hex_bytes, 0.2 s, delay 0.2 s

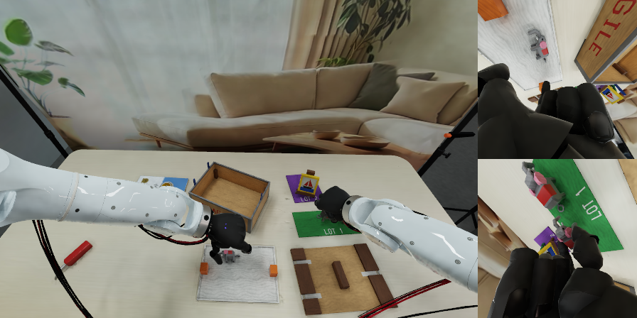R 296 638 392, -1 100 2, 16 2 -99, 21, tips -3 -137 189, -3 -166 188, -20 -127 109, -5 -129 101, 11 -125 93. L -28 621 262, 4 96 -29, 88 11 46, 58, tips -40 98 194, -37 167 191, -33 122 110, -15 126 104, -3 128 97. Camera 704, -1 70 72, 100 1 0

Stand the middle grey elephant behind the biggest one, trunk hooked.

8127FD83F7E1811811F958008008008008008008008008008008008008008008007F37FD8057F18368405D0800800800800800800800800800800800800800800800
